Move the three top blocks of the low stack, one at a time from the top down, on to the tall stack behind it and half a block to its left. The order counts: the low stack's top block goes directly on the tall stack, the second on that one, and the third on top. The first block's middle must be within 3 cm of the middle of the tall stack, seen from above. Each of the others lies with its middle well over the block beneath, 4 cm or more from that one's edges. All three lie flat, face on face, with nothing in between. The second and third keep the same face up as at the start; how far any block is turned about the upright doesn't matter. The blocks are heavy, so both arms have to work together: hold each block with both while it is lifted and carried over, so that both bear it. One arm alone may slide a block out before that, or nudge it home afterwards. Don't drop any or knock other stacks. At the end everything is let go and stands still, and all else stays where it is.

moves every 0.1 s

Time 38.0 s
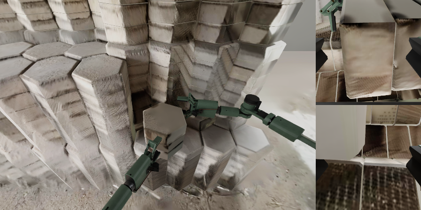C541 R521627397402501520498400497077e648610318 L503637346550512586494599490076e387642255 E496542

R500500491
R500501491
R500500490
R500500490
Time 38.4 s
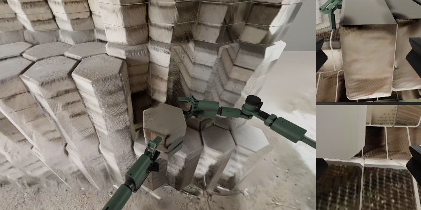C541 R522627396402501520498400496077e650610317 L503637346550512586494599490076e387642255 E496542

R500500491
R499500491
R499500491
R499500492
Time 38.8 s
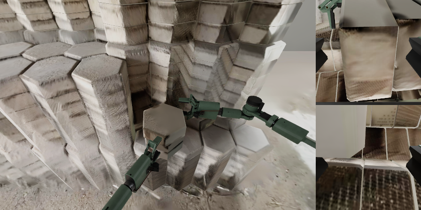C541 R523627395402501521498400496077e651610316 L503637346550512586494599490076e387642255 E496542

R499502499
R498503505
R498502503
R498502504
